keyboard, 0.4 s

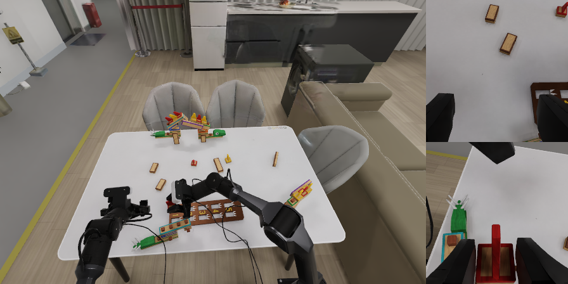R -166 719 344, -83 55 -12, -19 -8 98, 31. L -294 675 323, -6 74 67, 100 1 7, 69. Camera 907, 0 72 69, 100 0 0

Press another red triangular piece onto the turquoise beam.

R> d1 f22 s20 q4 x31
